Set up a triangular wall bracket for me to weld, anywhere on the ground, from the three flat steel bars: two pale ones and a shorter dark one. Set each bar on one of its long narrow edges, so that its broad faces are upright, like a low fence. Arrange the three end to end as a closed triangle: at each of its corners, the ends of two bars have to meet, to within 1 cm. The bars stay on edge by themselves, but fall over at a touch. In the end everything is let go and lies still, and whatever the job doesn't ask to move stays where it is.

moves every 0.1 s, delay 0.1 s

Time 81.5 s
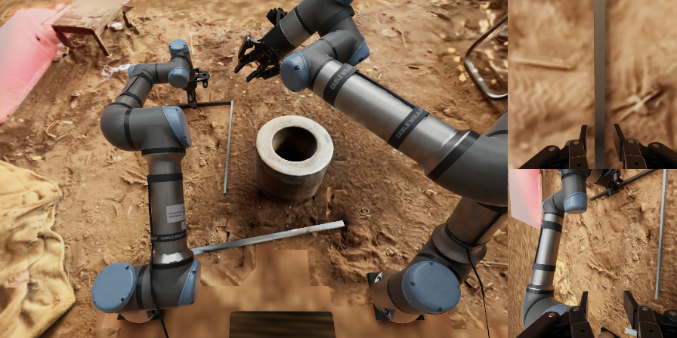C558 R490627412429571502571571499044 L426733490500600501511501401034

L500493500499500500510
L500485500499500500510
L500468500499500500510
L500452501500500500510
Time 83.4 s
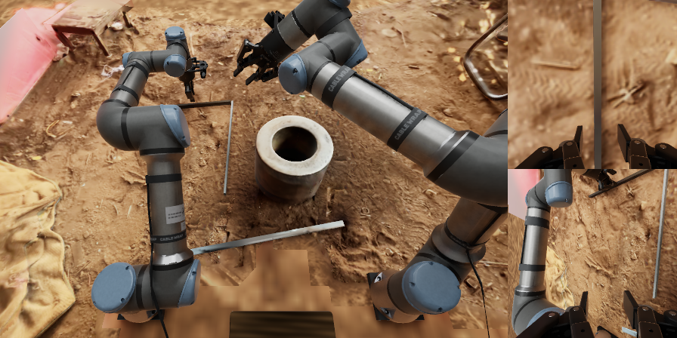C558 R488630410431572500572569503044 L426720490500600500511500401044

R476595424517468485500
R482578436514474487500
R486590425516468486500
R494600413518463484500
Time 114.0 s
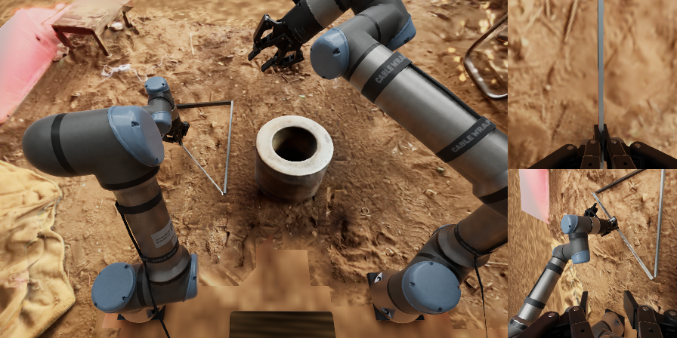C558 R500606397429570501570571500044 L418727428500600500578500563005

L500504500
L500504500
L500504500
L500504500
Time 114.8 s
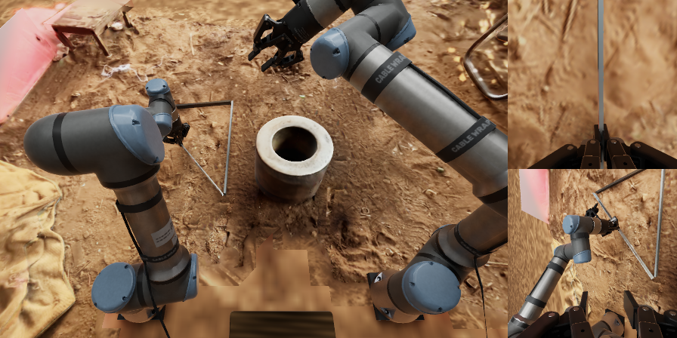C558 R500606397429570501570571500044 L418729428500600500578500563005

L500504501
L500505501
L500505500
L500504500
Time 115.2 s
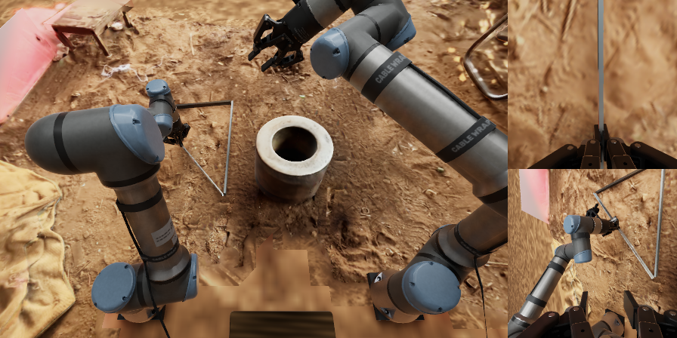C558 R500606397429570501570571500044 L418730428500600500578500563005

L500504500
L500504500
L500504500
L500504500
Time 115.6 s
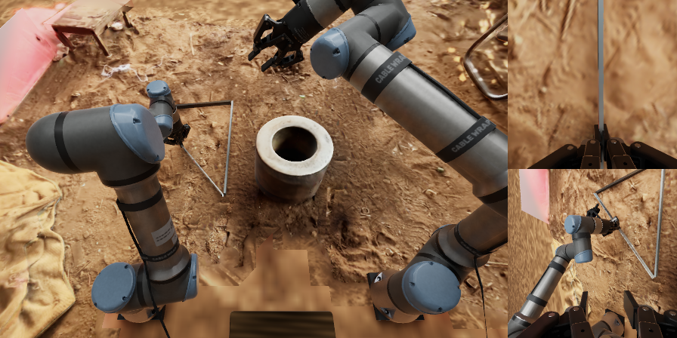C558 R500606397429570501570571500044 L418731428500600500578500563005

L500504500
L500504500
L500504500
L500504500
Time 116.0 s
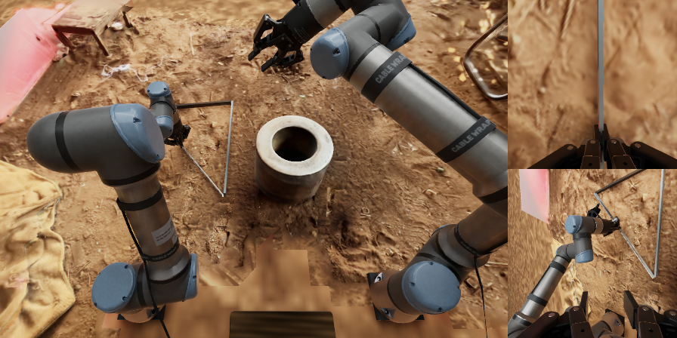C558 R500606397429570501570571500044 L418732428500600500578500563005

L500503500
L500503500
L500503500
L500503500
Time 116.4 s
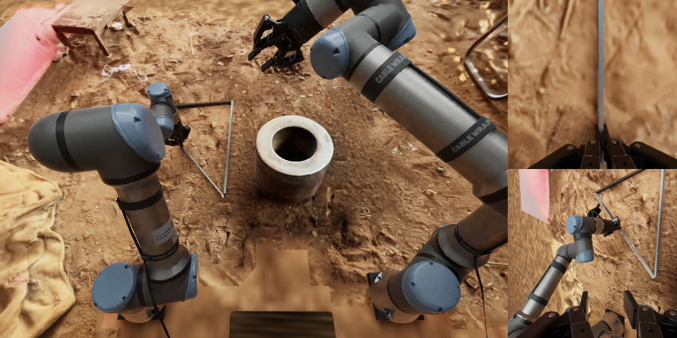C558 R500606397429570501570571500044 L418733428500600500578500563005

L500503500
L500502500
L501502500
L501502500
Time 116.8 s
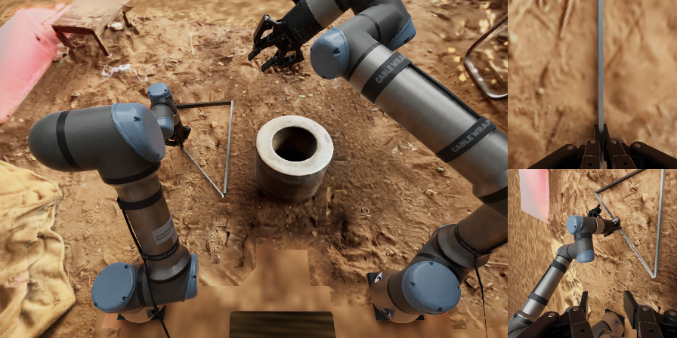C558 R500606397429570501570571500044 L418733428500600500578500563005

L501503500
L501503500
L501504500
L500500500
hold
L500499499
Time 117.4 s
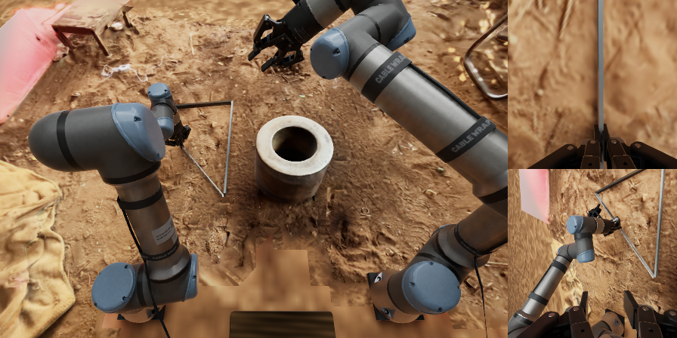C558 R500606397429570501570571500044 L418733428500600501578499563005

L500498499
hold
L500498500500500500529
L500498500500500500529
L500498500500500500529
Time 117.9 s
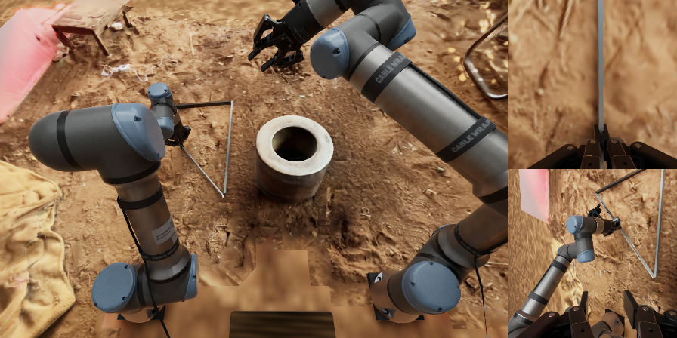C558 R500606397429570501570571500044 L418733428500600500578500563005

L500498500500500500529
L500498500500500500524
L500499500501500500509
hold
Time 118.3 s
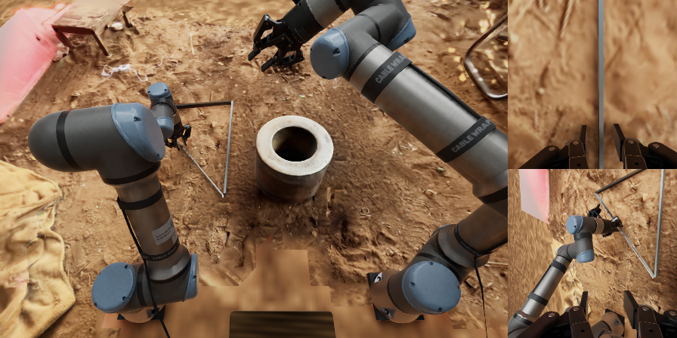C558 R500606397429570501570571500044 L418733428500600500578500563034

hold
hold
hold
hold
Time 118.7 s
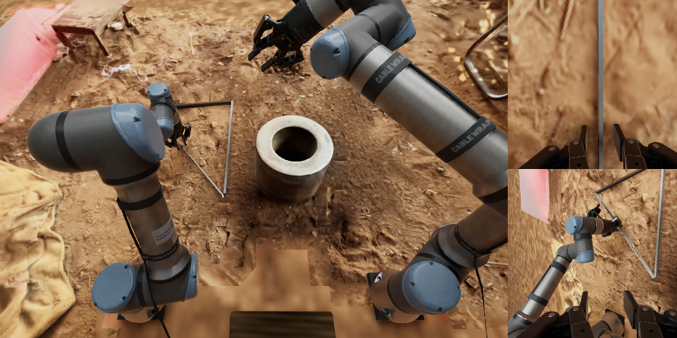C558 R500606397429570501570571500044 L418733428500600501578499563034

hold
hold
L500493500499500500510
L500485500499500500510
L500464500499500500510
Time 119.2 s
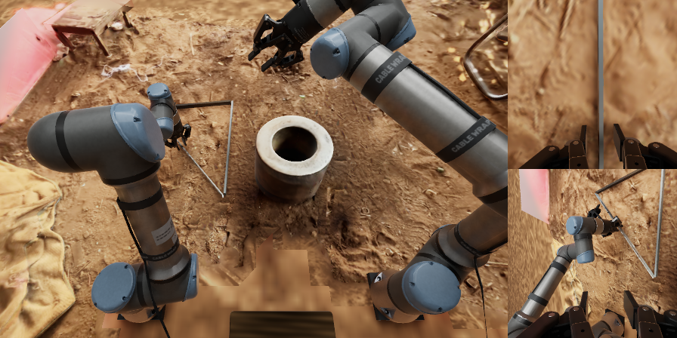C558 R500606397429570501570571500044 L418733428500600501578499563034

L500445501500500500510
L500429501500500500506
L500420501
L500436501
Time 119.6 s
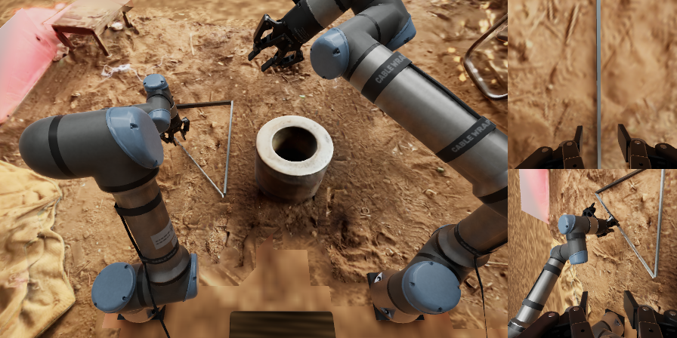C558 R500606397429570501570571500044 L418724428500600501578499563044

L500455500
L500473500
L500486500
L500493500
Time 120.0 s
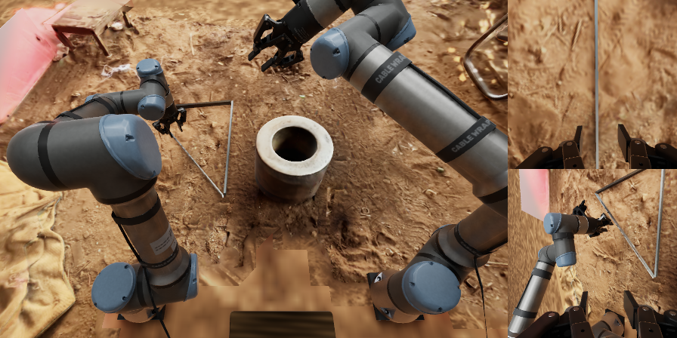C558 R500606397429570501570571500044 L418709428500600501578499563044

L500496501
L500498501
hold
hold
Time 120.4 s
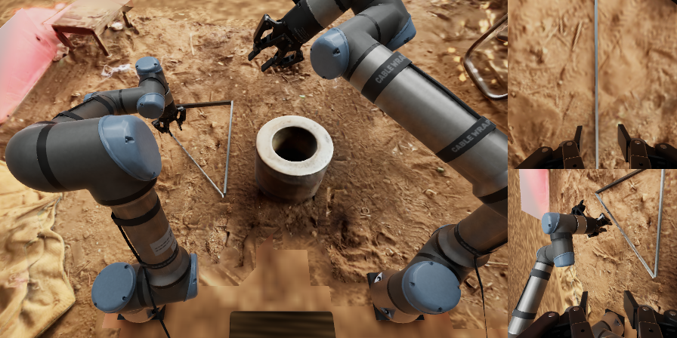C558 R500606397429570501570571500044 L418708428500600501578499563044

hold
hold
hold
hold
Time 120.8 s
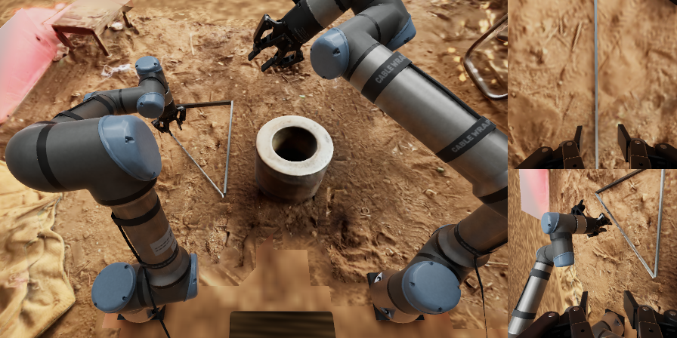C558 R500606397429570501570571500044 L418708428500600501578499563044

hold
hold
hold
hold
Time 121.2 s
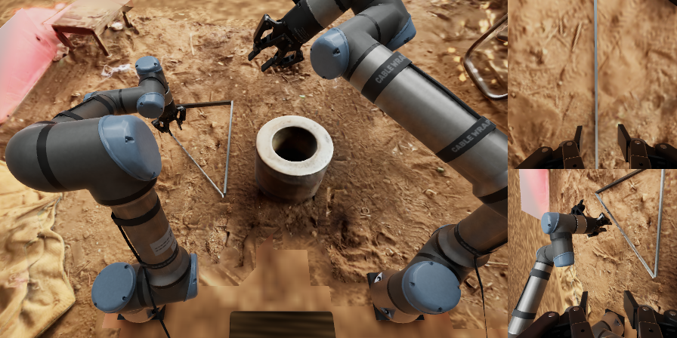C558 R500606397429570501570571500044 L418708428500600501578499563044

hold
hold
hold
hold
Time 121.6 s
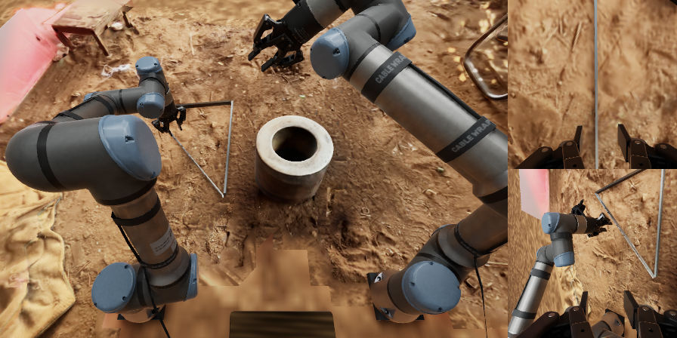C558 R500606397429570501570571500044 L418708428500600501578499563044

done
